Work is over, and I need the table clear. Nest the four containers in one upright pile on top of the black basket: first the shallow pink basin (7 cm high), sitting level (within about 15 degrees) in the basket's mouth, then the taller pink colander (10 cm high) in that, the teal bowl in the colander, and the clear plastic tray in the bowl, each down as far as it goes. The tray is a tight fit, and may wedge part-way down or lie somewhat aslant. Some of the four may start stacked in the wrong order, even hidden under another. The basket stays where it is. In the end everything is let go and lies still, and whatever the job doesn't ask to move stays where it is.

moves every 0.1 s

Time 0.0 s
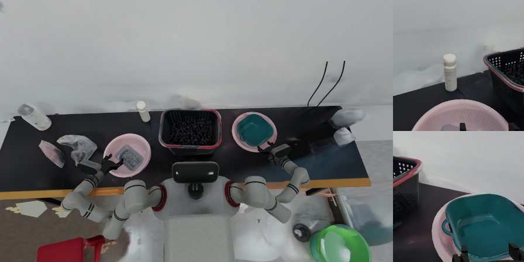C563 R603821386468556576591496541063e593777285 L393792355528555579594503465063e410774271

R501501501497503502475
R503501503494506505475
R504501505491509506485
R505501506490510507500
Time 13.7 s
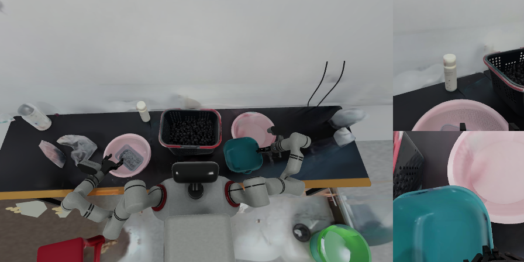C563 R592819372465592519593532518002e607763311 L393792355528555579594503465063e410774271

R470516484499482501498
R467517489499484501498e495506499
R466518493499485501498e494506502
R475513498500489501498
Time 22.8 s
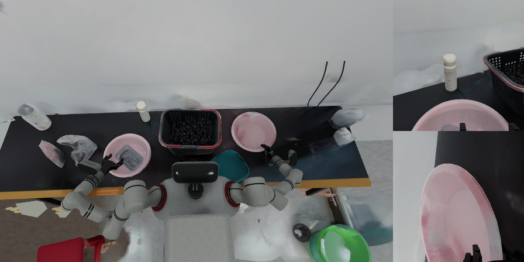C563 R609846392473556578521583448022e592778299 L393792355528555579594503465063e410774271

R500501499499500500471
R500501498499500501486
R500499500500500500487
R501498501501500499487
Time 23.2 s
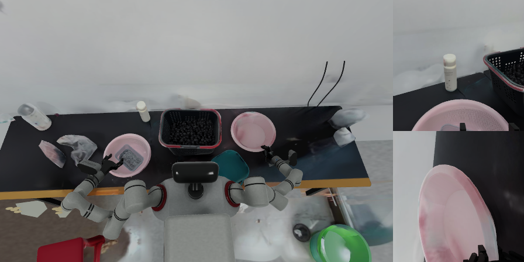C563 R609846392473557578521582447014e592778299 L393792355528555579594503465063e410774271

R500488500500500501490
R500478499
R498463500
R497455499
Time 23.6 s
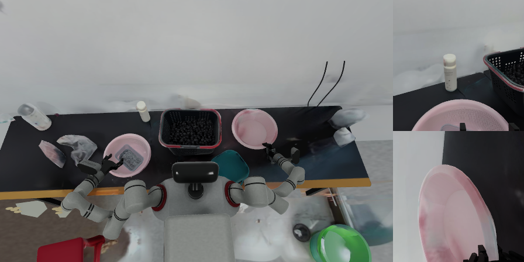C563 R608834392472556578518583447014e592778295 L393792355528555579594503465063e410774271

R491452500501497499490
R487453500500496499490
R482452501500496499490
R479453502500495498490
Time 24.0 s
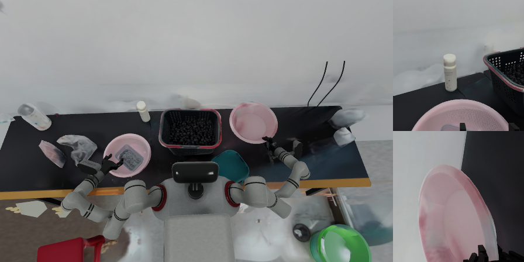C563 R601813393468556577520583448014e594776291 L393792355528555579594503465063e410774271

R475456502500493498490
R473457504500493498490
R467459506500492499490
R463460507501491499490
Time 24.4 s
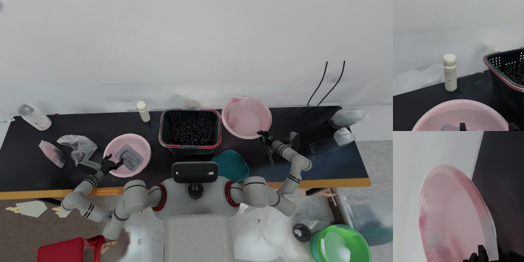C563 R589796394461557573526582450014e599773292 L393792355528555579594503465063e410774271

R465470506501491499490
R468478506501492499490
R469483505500493499490
R467486506501491499490
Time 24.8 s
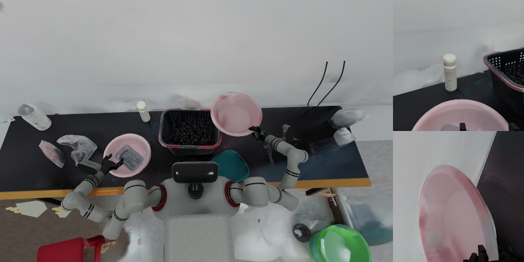C563 R575788395454557568532582453014e601771298 L393792355528555579594503465063e410774271

R465490506501491499490
R465491505500491500490
R465496506501491500490
R465501506501491500490
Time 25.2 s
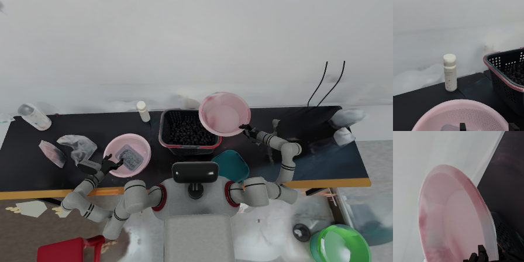C563 R561786396445557561538582457014e601771305 L393792355528555579594503465063e410774271

R464502506501491500490
R464502506501491500490
R464503507501490500490
R464503507501490500490
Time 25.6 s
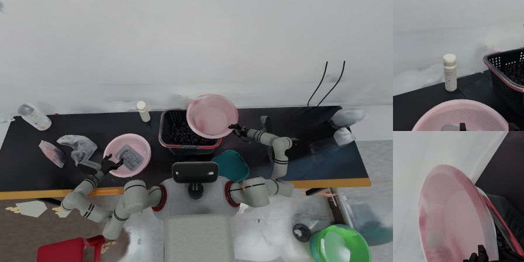C563 R546788397437557553544582463014e598772311 L393792355528555579594503465063e410774271

R464501507501490500490
R463502506501490500490
R463502506501490501490
R466503506500490501490
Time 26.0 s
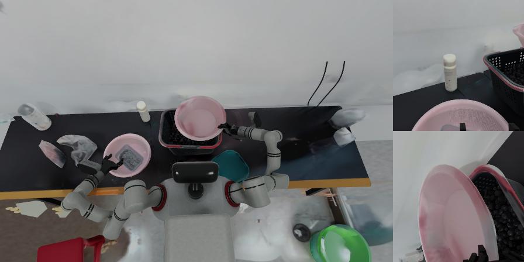C563 R532790399430557543548582470014e594772319 L393792355528555579594503465063e410774271

R472504505500492500490
R477504504501493500490
R481503504501494500490
R486501503501497501490
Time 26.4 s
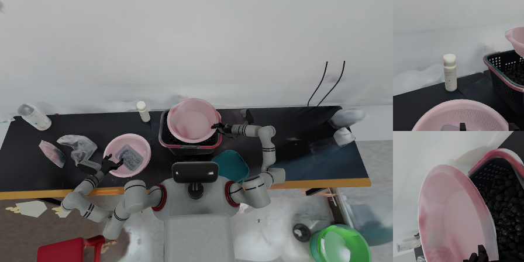C563 R523792399426557537551582475014e590771324 L393792355528555579594503465063e410774271

R491503503
R495507502500499500490
R497507501
R497505501
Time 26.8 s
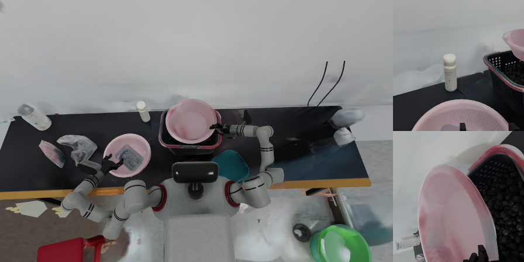C563 R521795400426557536551582475014e589772325 L393792355528555579594503465063e410774271

R496505502501499500490
R497506502
R497506501
R497503501
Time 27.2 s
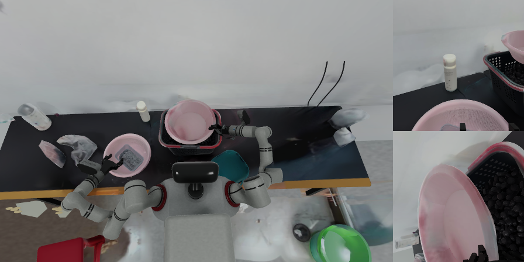C563 R520797400426557535552582476014e588773324 L393792355528555579594503465063e410774271

hold
hold
hold
hold
hold
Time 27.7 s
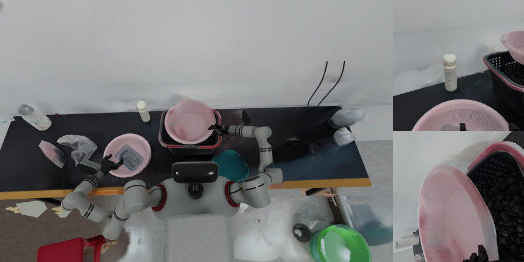C563 R520797400426557535551582476014e588773324 L393792355528555579594503465063e410774271

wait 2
R500510502500499501490
R500520505
R500514502
R499511501
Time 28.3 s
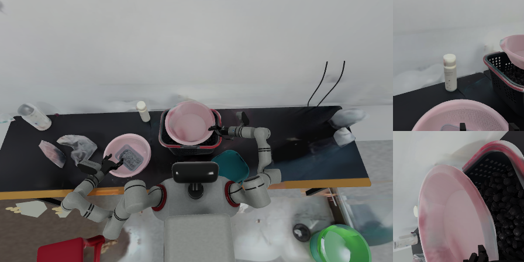C563 R520803401425556535551583477014e586774324 L393792355528555579594503465063e410774271

R499514501
R500516500
R500511501
R500509501
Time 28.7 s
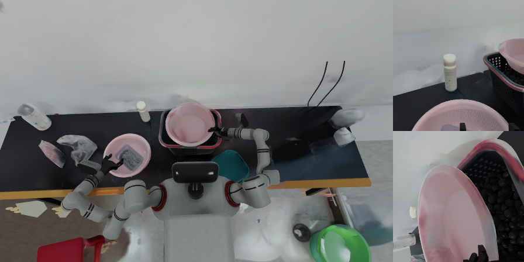C563 R520808402425556535551583477014e585776323 L393792355528555579594503465063e410774271

R499508500
R499507499
R500506499
R500506500
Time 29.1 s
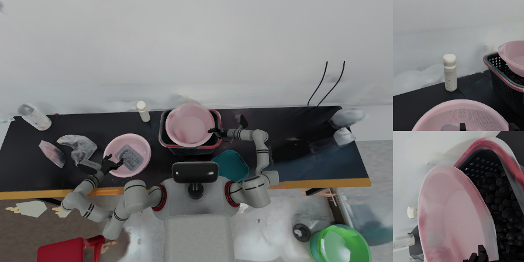C563 R520811402425556535551583477014e584776322 L393792355528555579594503465063e410774271

R500507500
R500504500
hold
hold
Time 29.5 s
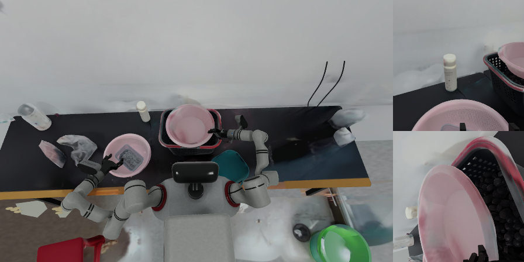C563 R520813402425556535551583477014e584777322 L393792355528555579594503465063e410774271

hold
R500499500500500501522
R500499500500500501522
R500500500499500500517
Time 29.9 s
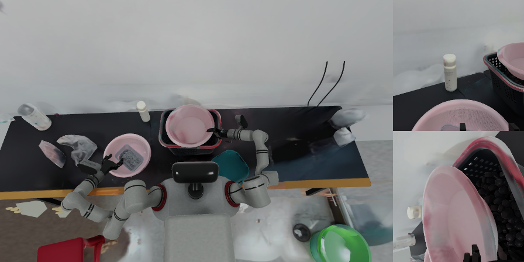C563 R520812402424555535550583477033e584777322 L393792355528555579594503465063e410774271

hold
hold
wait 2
R510493494
R520485489
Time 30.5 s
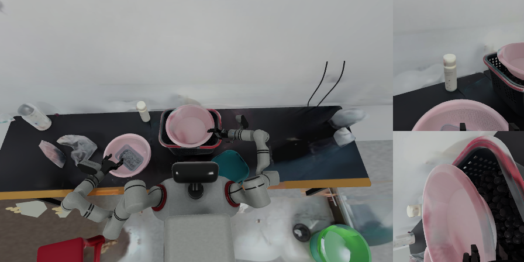C563 R522810400424556534551583476034e586776322 L393792355528555579594503465063e410774271

R527476483500497500500
R527471476500494500500
R523466472500489499500
R518465469500486499500
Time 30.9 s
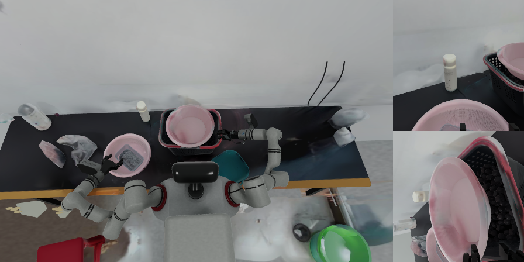C563 R532798390421556525553583482034e595770321 L393792355528555579594503465063e410774271

R518463470501486499500
R520463470500487499500
R522463471500487500500
R521463471501487500500
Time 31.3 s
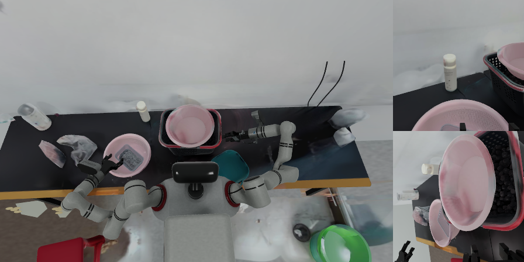C563 R540783378418556509556583493034e603760325 L393792355528555579594503465063e410774271

R519467473500489500500
R517470476500490501500
R510483487500494500500e512482499
R503494497e507490497
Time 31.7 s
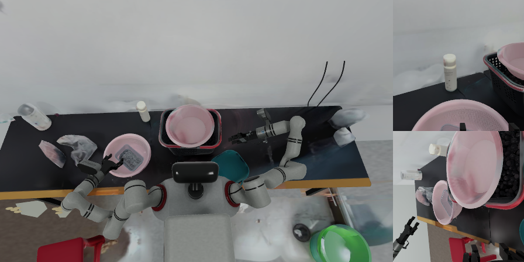C563 R546773370417556499556583500034e607752326 L393792355528555579594503465063e410774271

hold
hold
hold
L500501501499500499500e500500501
L500505503497498497500e498500503
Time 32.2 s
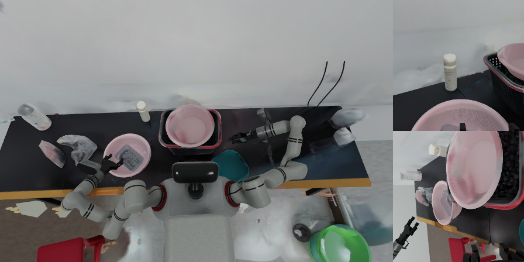C563 R546773370417556499556583500034e608751326 L393792355528555579594501466063e409774271

L501510505494497493500e497500505
L501515508492495490500e495500509
L500519511489493488500e494500512
L501524512486492487500e492499514
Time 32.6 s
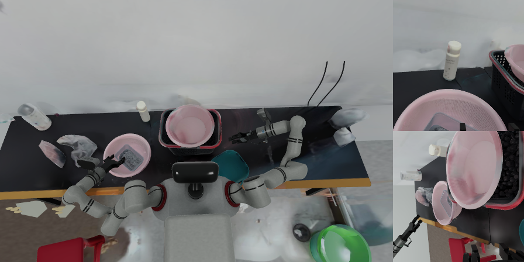C563 R546773370417556499556583500034e608751326 L394799358531561573595481476063e407774275

L502527513484491487500e491498516
L502529512482490486500e491498518
L501531511481489487500e490497520
L500533510480487489500e491497520
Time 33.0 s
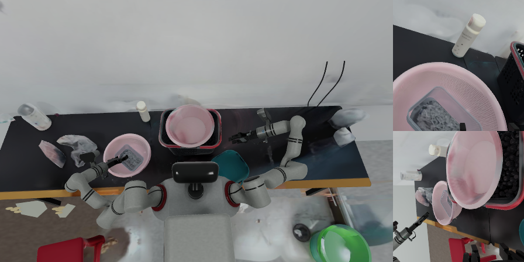C563 R546773370417556499556583500034e608751326 L394813362534572561590457500063e403773282

L499533508478486490500e491496521
L497532506478485492500e491495522
L495530505479485495500e492495522
L493529502479485498500e493494521
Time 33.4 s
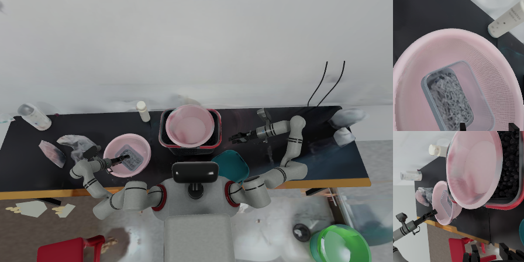C563 R546773370417556499556583500034e608751326 L393826364531585543580452536063e400772290

L489526501481485500500e494494521
L487522501483485502500e495494520
L486518500485485503500e495494518
L486514500487487504500e496494516
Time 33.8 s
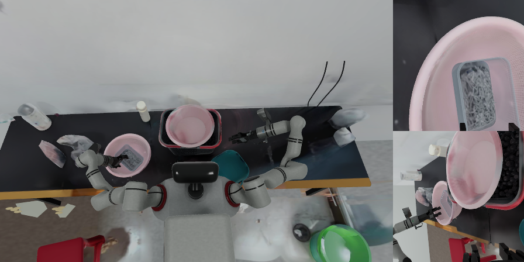C563 R546773370417556499556583500034e608751326 L388836363522594527568465564063e398769298

L485512499489489505500e497494514
L487508500492491505500e498495511
L490505500494493504500e498496508
L494502500497496502500e499498505
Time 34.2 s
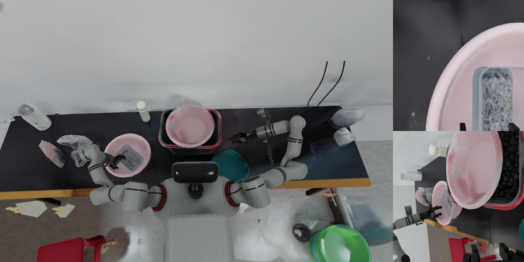C563 R546773370417556499556583500034e608751326 L384839362515597518561477575063e397767302

L497500500e500499502
hold
hold
hold
hold
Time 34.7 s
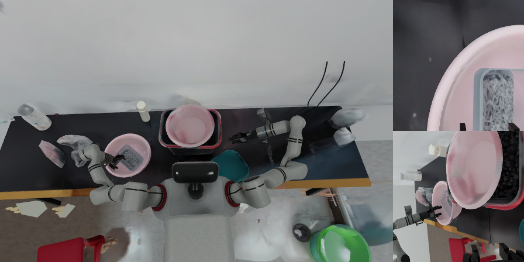C563 R546773370417556499556583500034e608751326 L383839362514597518561477576063e397767302

L500508501500500500475
L502516502499501500475
L504518503499501500485
L504514505
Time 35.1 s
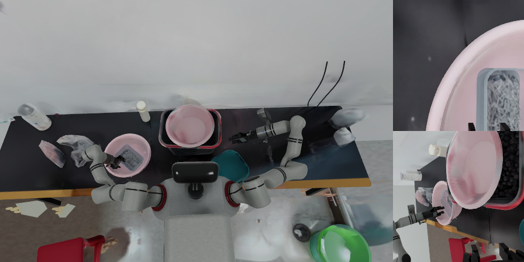C563 R546773370417556499556583500034e608751326 L383844363514597517561478576039e398768303

L503512503
L502509502
L502507502
L502506502
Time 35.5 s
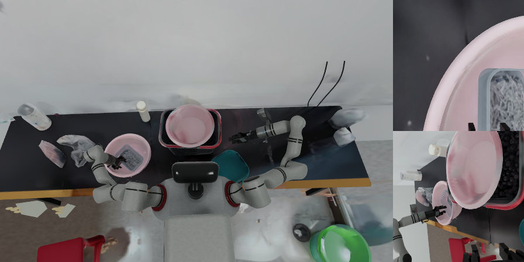C563 R546773370417556499556583500034e608751326 L384848364514597517561478576039e399769304

L502506502
L501505502
L502505502
L502505502
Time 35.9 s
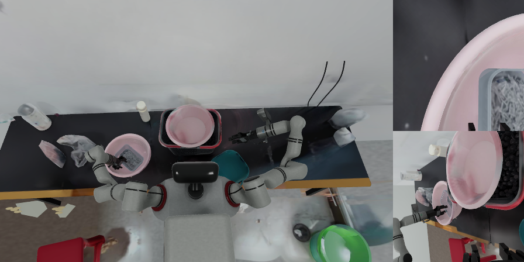C563 R546773370417556499556583500034e608751326 L384850364514597517561478576039e400770305

L502505501
L501503501
hold
hold
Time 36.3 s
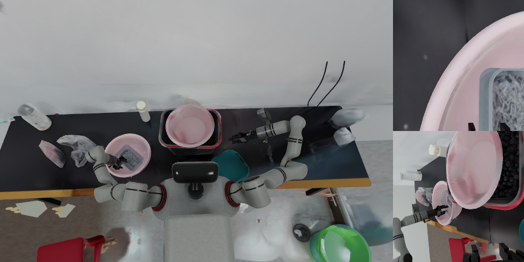C563 R546773370417556499556583500034e608751326 L385851364514597517561478576039e400770305

hold
L501500501500500500462
L500500501500500500462
L500500500500500500476
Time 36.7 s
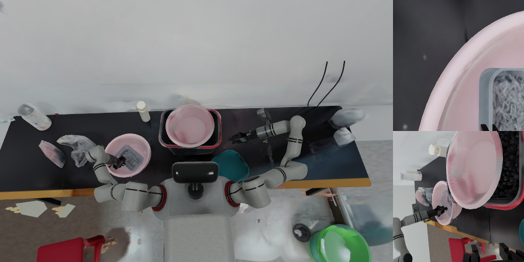C563 R546773370417556499556583500034e608751326 L385851364514598517561478576004e400770305

hold
hold
hold
hold
L500490501
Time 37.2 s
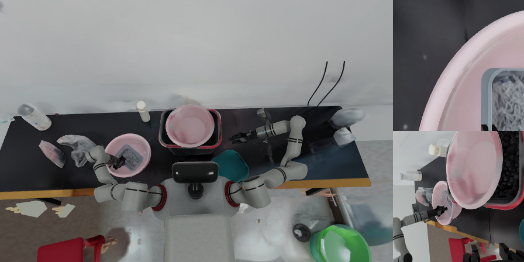C563 R546773370417556499556583500034e608751326 L385850364514598517561478576003e400770305

L500480501
L499467501
L498458500
L499455499501502501498
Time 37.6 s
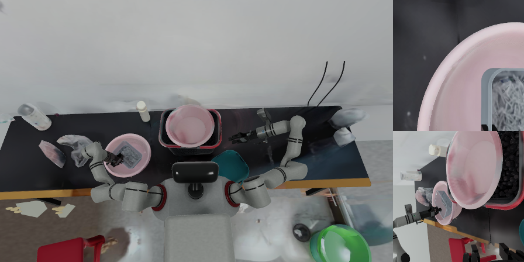C563 R546773370417556499556583500034e608751326 L385836364514597517561478576003e397767305

L501455499501503501498
L507464497500506500498
L511472496500509500498
L508485498501506500498
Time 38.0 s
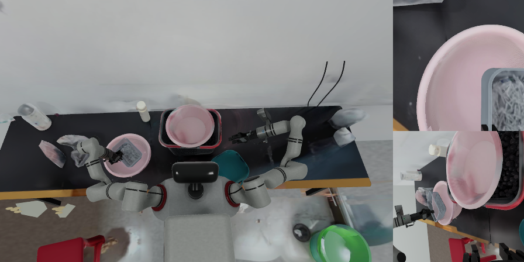C563 R546773370417556499556583500034e608751326 L389823363516597516568477570003e394763305

L501495501
hold
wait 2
L508495498500505501498
L517490495500510501498
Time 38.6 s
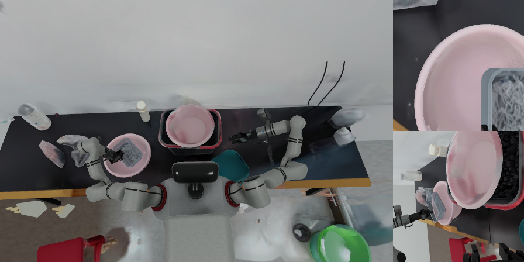C563 R546773370417556499556583500034e608751326 L391821363516597516572478566003e393763305

L527488492499514501498
L532489490499516502498
L535492489500518501498e495495497
L534495488499518501498e492492495
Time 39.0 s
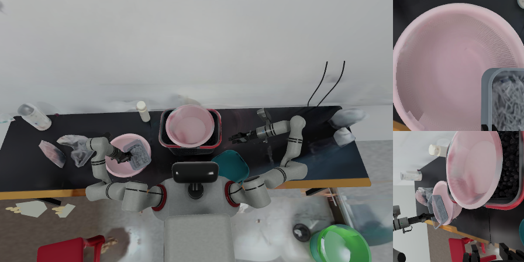C563 R546773370417556499556583500034e608751326 L404817359517598511586480547003e393763305

L531496487499517502498
L532496489500517502498
L535500489499518501498
L535502489499518501498e496492506
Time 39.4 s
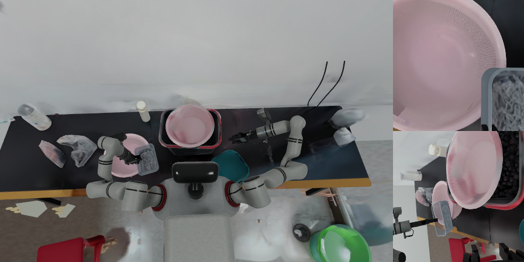C563 R546773370417556499556583500034e608751326 L418816354517598506595482524003e394763307

L535507490499517501498e494490505
L531510492500517501498
L520507496500511501498
L520511498500509500498
